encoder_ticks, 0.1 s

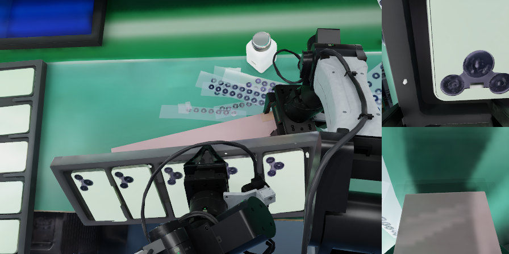R joints -5 117 80 -62 -27 71, 338 -126 39, -12 46 -88, -98 -21 2, 48. L joints -61 71 42 -32 -45 37, 235 -9 143, 78 5 -62, -62 -5 -78, 67. Camera 130 -74 770, 27 15 -95, 3 -99 -15
1990,3383,2954,1338,1746,2851,48,1353,2857,2528,1679,1535,2469,67

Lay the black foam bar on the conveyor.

1974,3415,3088,1244,1728,2848,37,1344,2856,2521,1679,1508,2464,50
